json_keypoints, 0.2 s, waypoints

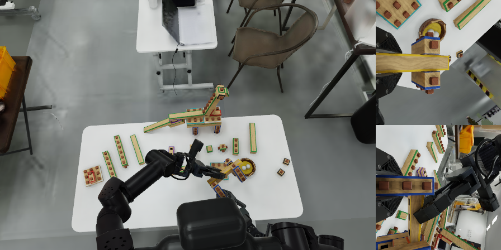R 282 -123 152, 84 51 -20, 54 -82 16, 31. L 374 -132 172, -12 -84 -53, -68 -32 66, 31. Camera 7 38 1464, 45 -2 -89, -7 -100 -1
{"right": {"points": [182.0, -184.3, 176.7, 268.3, -101.9, 148.1, 296.1, -144.1, 156.4]}, "left": {"points": [388.6, -30.7, 235.6, 357.0, -139.8, 189.3, 392.0, -123.6, 155.5]}}

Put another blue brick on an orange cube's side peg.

{"right": {"points": [183.8, -184.6, 175.2, 278.8, -115.5, 148.9, 289.7, -132.0, 152.1]}, "left": {"points": [388.7, -30.8, 235.7, 367.7, -135.0, 179.1, 381.4, -128.7, 165.9]}}
